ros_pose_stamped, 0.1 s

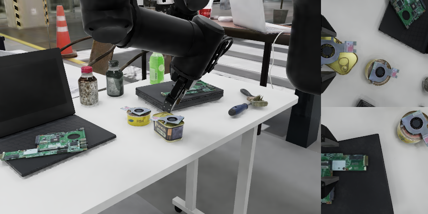R 536 -194 99, -3 8 -100, 93 -35 -5, 53. L 378 -5 97, 39 18 -90, 42 -91 0, 61. Camera -190 567 413, 68 -63 -37, -68 -73 0
right_pose: {position: {x: 0.5361, y: -0.1936, z: 0.0993}, orientation: {x: -0.823, y: -0.567, z: -0.011, w: 0.040}}
right_gripper: {position: 0.0529}
left_pose: {position: {x: 0.3777, y: -0.0051, z: 0.0969}, orientation: {x: -0.953, y: -0.209, z: -0.215, w: 0.049}}
left_gripper: {position: 0.0606}

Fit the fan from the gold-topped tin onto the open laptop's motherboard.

right_pose: {position: {x: 0.5361, y: -0.1935, z: 0.0993}, orientation: {x: -0.823, y: -0.567, z: -0.011, w: 0.040}}
right_gripper: {position: 0.0538}
left_pose: {position: {x: 0.3716, y: -0.0021, z: 0.0729}, orientation: {x: -0.953, y: -0.208, z: -0.214, w: 0.048}}
left_gripper: {position: 0.0609}
